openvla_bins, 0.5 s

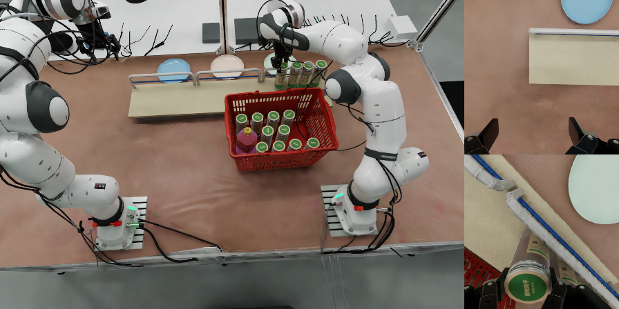R 255 -435 1285, 22 60 77, 67 -67 33, 54. L -518 -390 1055, 3 52 85, 100 -8 2, 89. Camera 1165, -2 -44 -90

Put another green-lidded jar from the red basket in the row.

128 128 129 128 128 128 199 128 128 128 128 128 128 255
